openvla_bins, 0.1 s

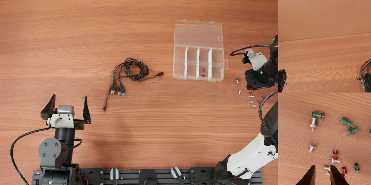R 412 -23 862, -1 35 94, 98 -19 8, 18. L -216 21 737, 2 -93 38, 99 6 11, 93. Camera 881, -1 -30 -96

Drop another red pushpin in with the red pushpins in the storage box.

129 129 132 129 128 129 47 128 128 128 128 128 128 255
